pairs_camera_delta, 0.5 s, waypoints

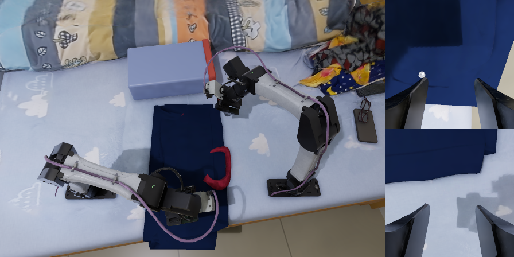R 139 -85 999, -43 32 84, 6 -92 38, 56. L -41 276 823, 40 41 82, 8 87 -48, 56. Camera 983, -2 -44 -90

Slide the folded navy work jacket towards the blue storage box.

R: position x=-50 y=-29 z=+28 rotation rx=-4.1 ry=-5.1 rz=+1.0 grip=+1 | L: position x=+77 y=+37 z=-5 rotation rx=+3.2 ry=-1.3 rz=-3.4
